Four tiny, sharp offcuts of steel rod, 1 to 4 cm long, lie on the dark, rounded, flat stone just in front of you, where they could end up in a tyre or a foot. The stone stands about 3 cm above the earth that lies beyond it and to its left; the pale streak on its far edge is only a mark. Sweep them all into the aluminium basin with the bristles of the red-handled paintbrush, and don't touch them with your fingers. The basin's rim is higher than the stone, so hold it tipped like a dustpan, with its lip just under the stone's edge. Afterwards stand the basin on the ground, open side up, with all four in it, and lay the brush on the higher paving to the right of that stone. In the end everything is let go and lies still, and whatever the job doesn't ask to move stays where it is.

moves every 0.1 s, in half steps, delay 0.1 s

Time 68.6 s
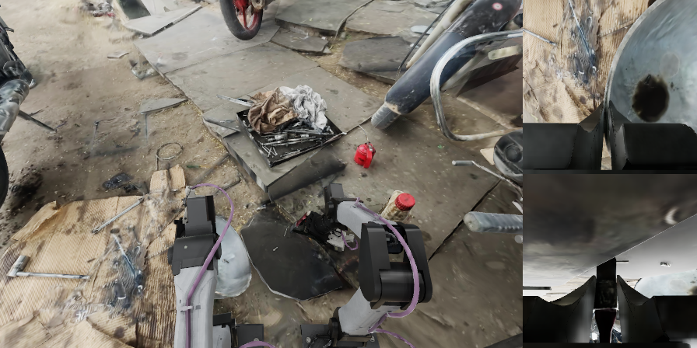C550 R534689342462591514462499407024 L447651308444570543582552524004

R469512497493494493490
R468508499494488492490
R468508507497482492490
R468508509497478492490
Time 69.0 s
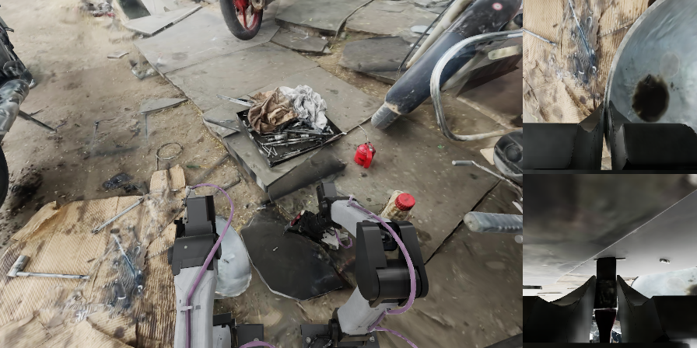C550 R529689342461591512466498406024 L447651308444570543582552524004

R467506508500472493490
R464506507502470492490
R464506504503468493490
R463506503503468493490
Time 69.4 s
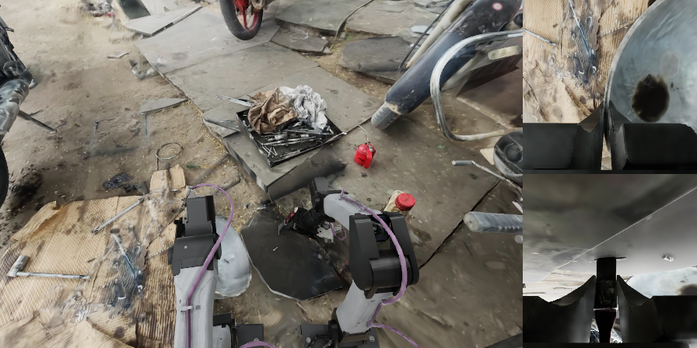C550 R524689344461592508479499402024 L447651308444570543582552524004

R467506501501470494490
R468506499501472494490
R473506499501476494490
R474506498501478494490
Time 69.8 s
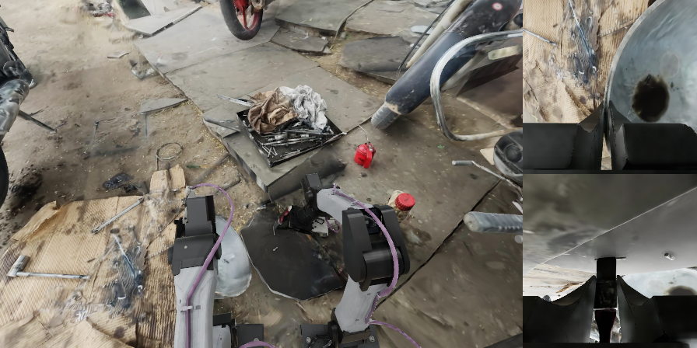C550 R520689345460592504491500400024 L447651308444570543582552524004

R482476498501484494490
R490446499501490494490
R496446519505478497490
R495450547513464501490
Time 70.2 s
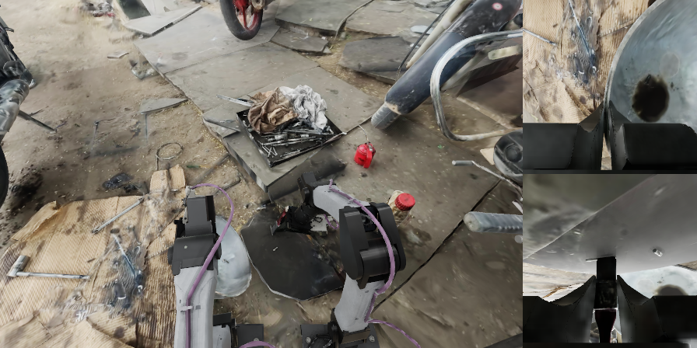C550 R519686342463593496497495400024 L447651308444570543582552524004

R494466557514452503490
R499484549509446503490
R503484548511444505490
R503480551513442506490
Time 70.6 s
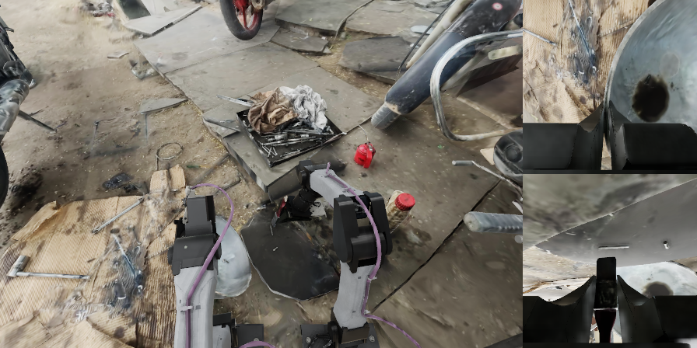C550 R519684349465593488521495402024 L447651308444570543582552524004

R502482549514442507490
R502486549514440507490
R504490545513444506490
R504490543513450506490
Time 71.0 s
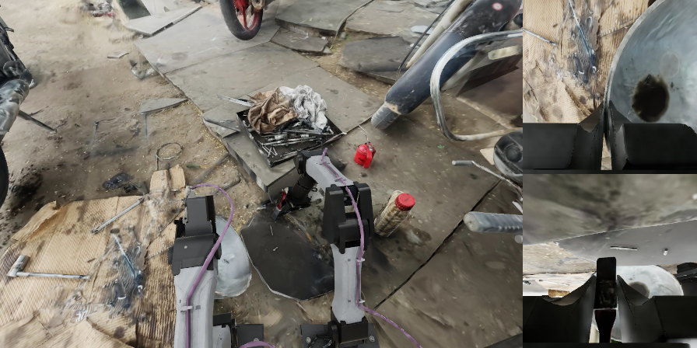C550 R520683356466592479547497412024 L447651308444570543582552524004

R504488536512458504490
R503494527511470502490
R501502516509482503490
R500506507507490503490
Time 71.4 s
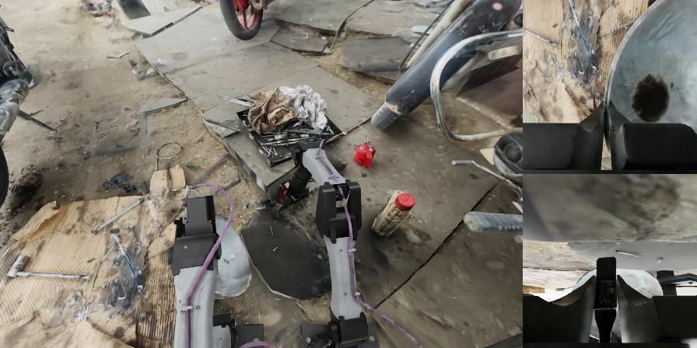C550 R521684360469592477560500420024 L447651308444570543582552524004

R499508506504494502490
R498512504
R498512501
R499510498
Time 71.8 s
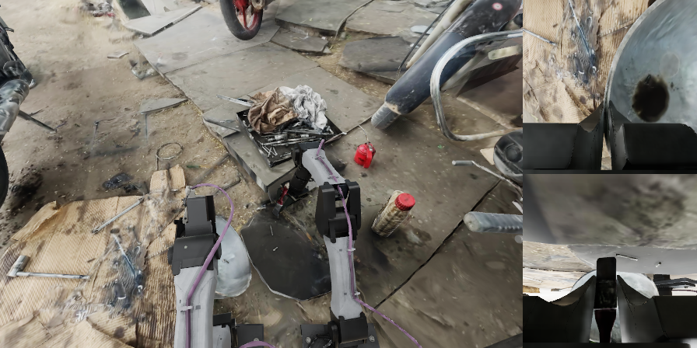C550 R521685360469592478562502422024 L447651308444570543582552524004

R499506498
R499506498
R499504498
R499504498
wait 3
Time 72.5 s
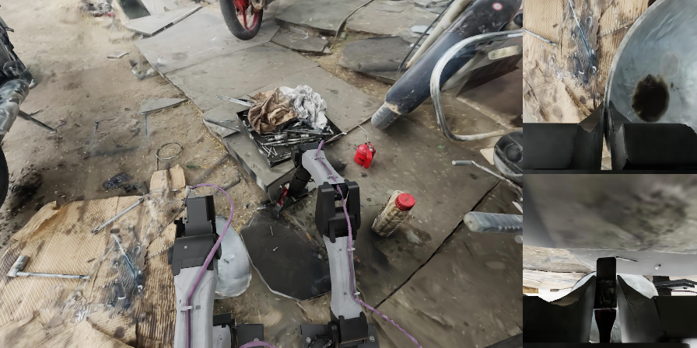C550 R521685360469592477563502422024 L447651308444570543582552524004

hold
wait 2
R502492482500518500490
R506484462499532498490
R511466447496548498490
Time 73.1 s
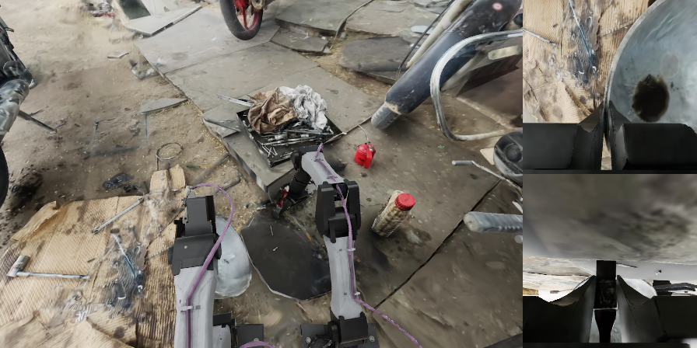C550 R521689356467591476559500419024 L447651308444570543582552524004

R514454452502554496490
R512458456502558496490
R511466455501560497490
R503490472502544499490
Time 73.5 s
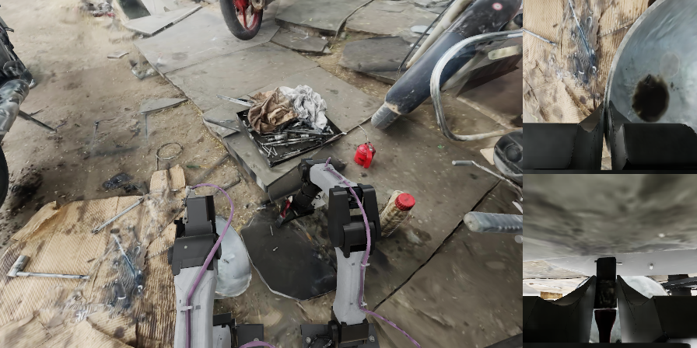C550 R524688347466593484537498407024 L447651308444570543582552524004

R498510489501530502490
R491516501501516502490
R492522498502510499490
R491520494499506496490
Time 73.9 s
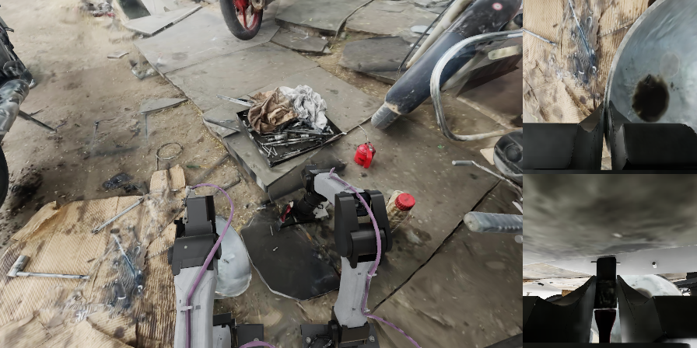C550 R522689346459591490527501404024 L447651308444570543582552524004

R495518489498506489490
R487518484498500487490
R481518482498496487490
R474514479498484487490
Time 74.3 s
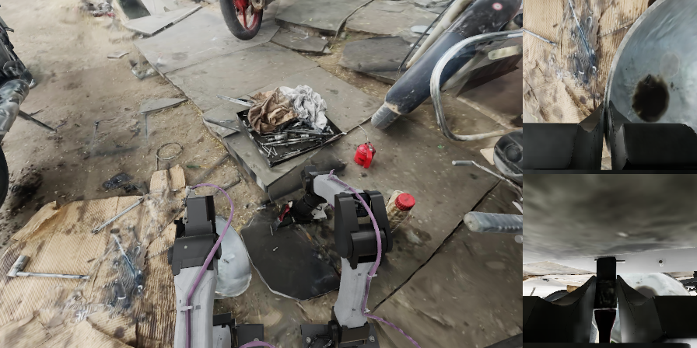C550 R519689346458590491526502403024 L447651308444570543582552523004

R474510479500474486490
R473510484501464487490
R473510489502458489490
R473510489504458492490
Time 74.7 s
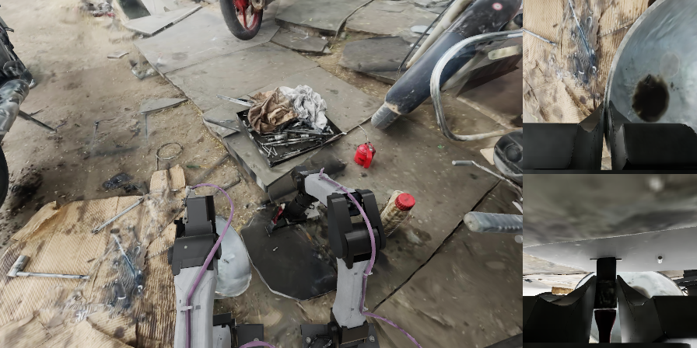C550 R514689343462591484539500408024 L447651308444570543582552523004

R472510487504460492490
R473508482504468492490
R473506482504478492490
R476506478503486493490
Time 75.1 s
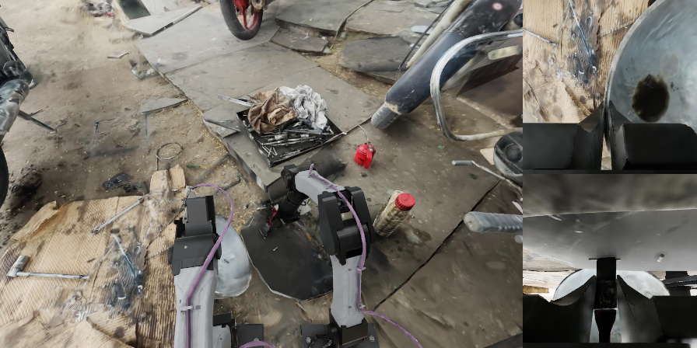C550 R509689341465591479553501415024 L447651308444570543582552523004

R476504478503492493490
R475504473502494492490
R476502471502498492490
R476502468501500490490
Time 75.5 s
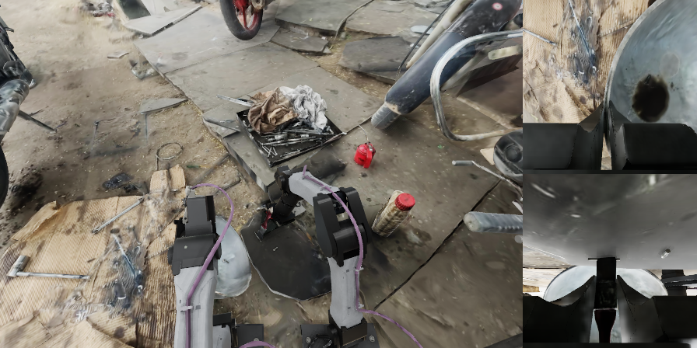C550 R505689338465591478556501417024 L447651308444570543582552523004

R476502468501500490490
R477502469502500492490
R477500469502500492490
R472500466502502492490
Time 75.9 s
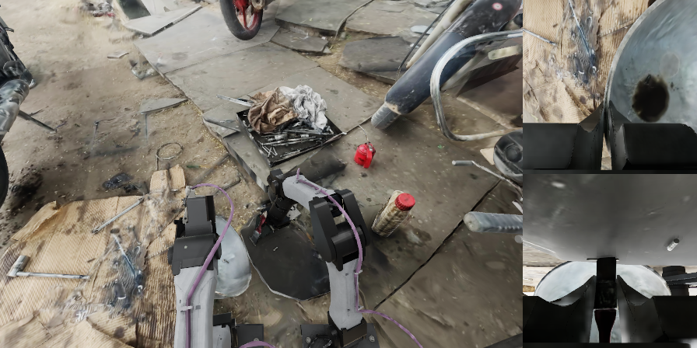C550 R501689334465591477557501418024 L447651308444570543582552523004

R466500463503502491490
R462500458503502491490
R462500458503502491490
R470498465502502492490
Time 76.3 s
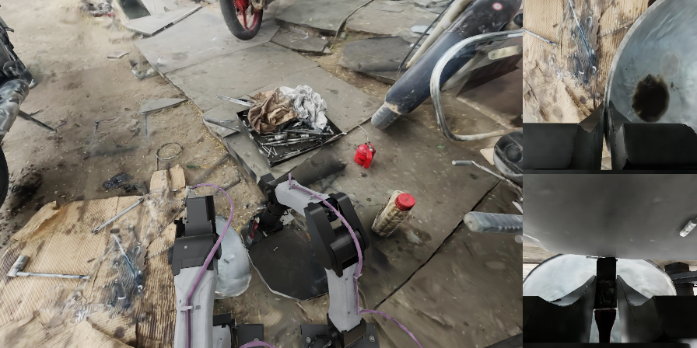C550 R494689328466591477558501418024 L447651308444570543582552523004

R477496472503500493490
R487460492
R497436502504504499490
R525428512506516501490
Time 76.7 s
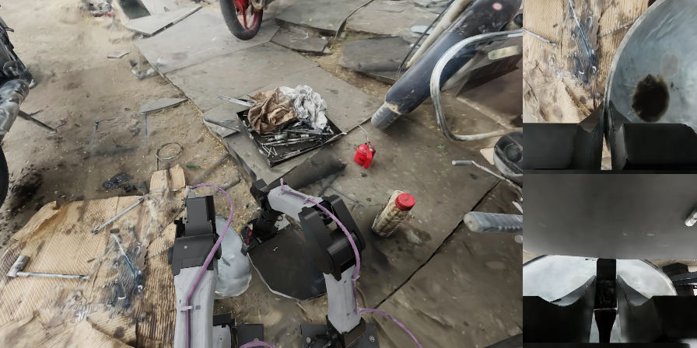C550 R493691323472592472559494419024 L447651308444570543582552523004

R545422528513524506490
R551430526513526506490
R568450515507530503490
R574468506503530501490
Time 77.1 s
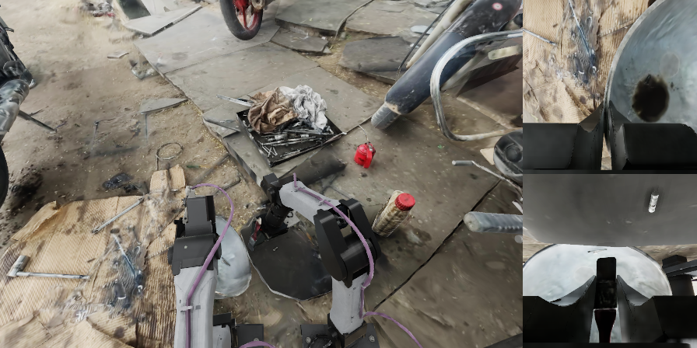C550 R501684327468593479549498413024 L447651308444570543582552523004

R567474503502528499490
R568472508504530499490
R572474507506530501490
R568476508506528501490
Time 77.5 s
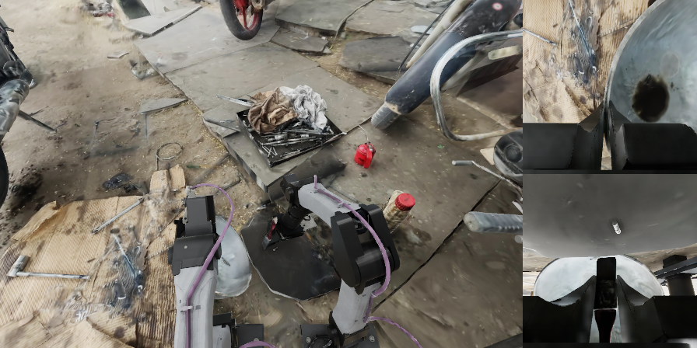C550 R514683327467593482535494407024 L447651308444570543582552523004

R562478509506526501490
R550480507506522501490
R546480508506520501490
R538478506507516500490
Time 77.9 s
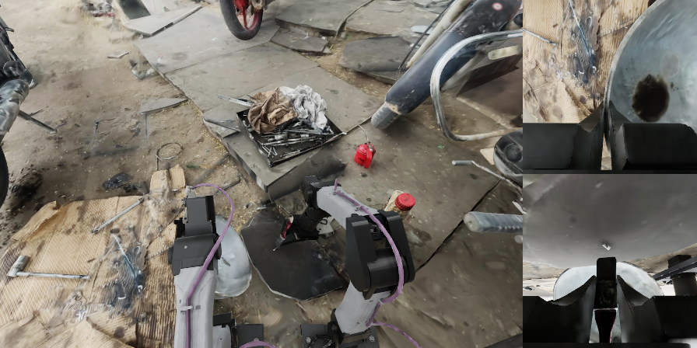C550 R524684328465592485522493403024 L447651308444570543582552523004

R531478506507512500490
R519478504507508500490
R509486503508504502490
R504492502508502502490
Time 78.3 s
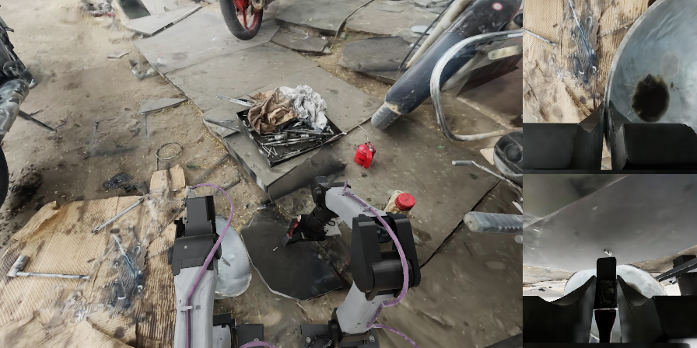C550 R528684328464593486517492402024 L447651308444570543582552523004

R503496501507500500490
R501496502508500502490
R501500502507500500490
R501500502506502501490
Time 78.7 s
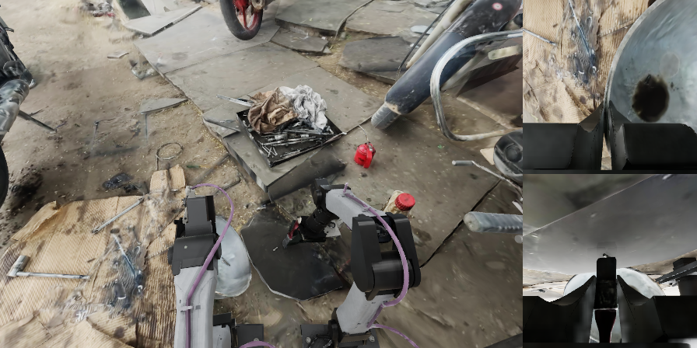C550 R528686328464593487517493402024 L447651308444570543582552523004

R499494503
R501492502
R501490502
R499490503
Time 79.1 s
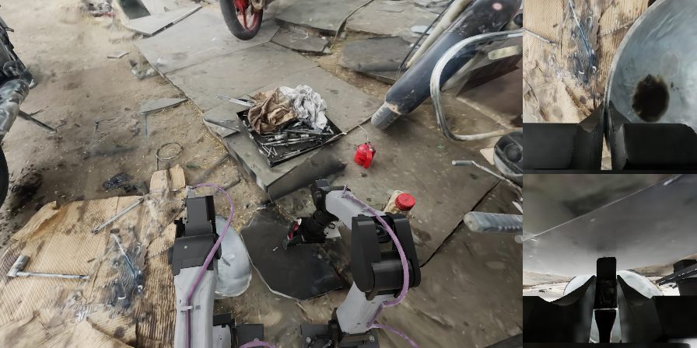C550 R528686328464593488517494402024 L447651308444570543582552523004

R499488503
R499488503
R499488503
R499488503
R501490504
R499494503
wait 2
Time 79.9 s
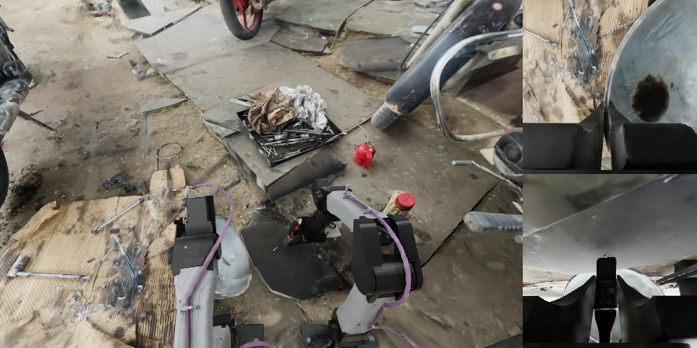C550 R528685328464593490516495401024 L447651308444570543582552523004

hold
R501514497500498500490
R503530493500496500490
R501536490
R497538488
R489530488497496499490
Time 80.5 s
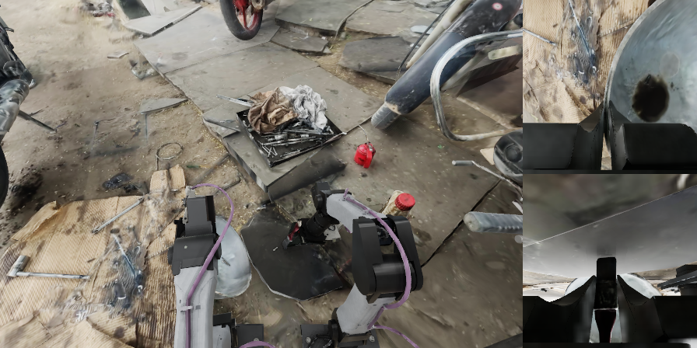C550 R528689328464593492516498401024 L447651308444570543582552523004

R484524487494494499490
R475518488493496497490
R466516489492494496490
R461512495492496496490
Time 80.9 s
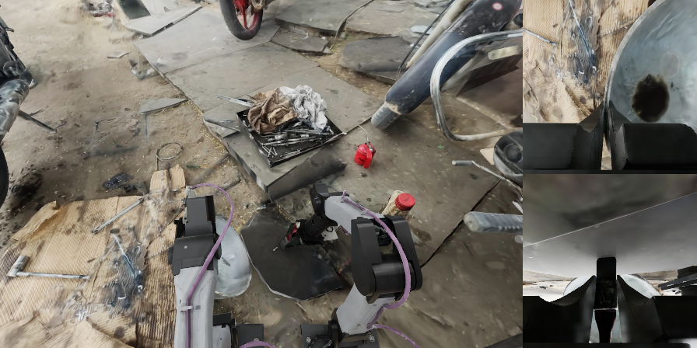C550 R525689327462592492518499402024 L447651308444570543582552523004

R461506502493496497490
R460506508495498496490
R458508513
R458508513498498497490
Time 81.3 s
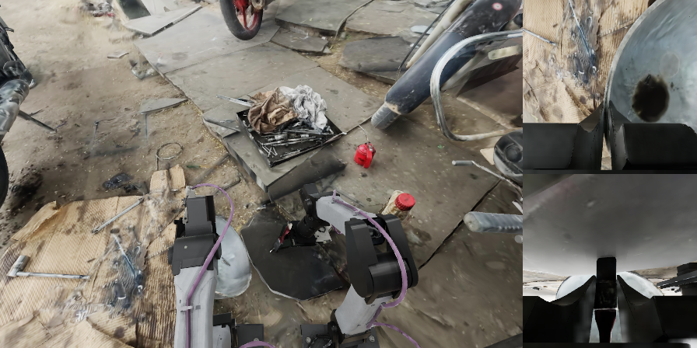C550 R519689326463592490520497402024 L447651308444570543582552523004

R458508513
R459508511
R460508508
R460508508
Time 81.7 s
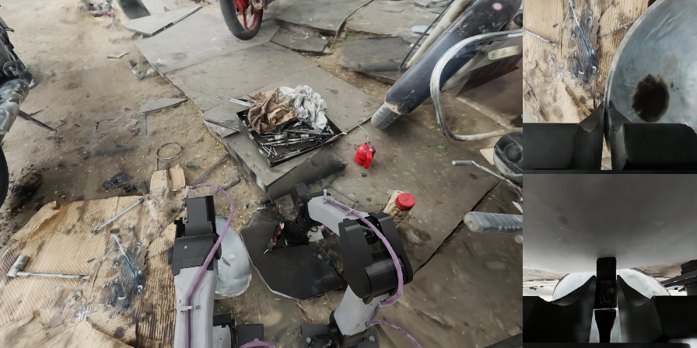C550 R513689326463592490521497402024 L447651308444570543582552523004

R460508508
R458508509
R458510509
R458508509
